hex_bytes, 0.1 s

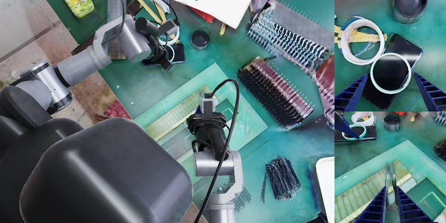R 123 1021 254, -5 64 76, 100 0 7, 23. L -19 1028 453, 33 91 27, 62 0 -78, 94. Camera 1057, 0 97 23, 100 0 0

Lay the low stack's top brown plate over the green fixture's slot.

83675C8438337FD7E0E628008008008008008000F2
